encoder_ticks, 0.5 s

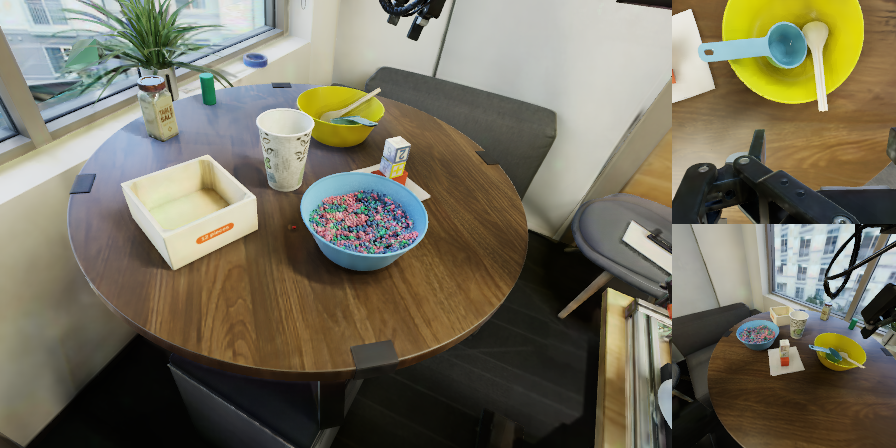R joints -15 27 -9 -69 19 101 105, 696 -203 198, 17 21 -96, 75 -67 -1, 87. Camera 421 514 392, 33 -66 -67, -85 -52 10
1882,2356,1942,1267,2264,3192,3246,87

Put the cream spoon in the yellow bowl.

1880,2361,1943,1275,2264,3189,3246,88
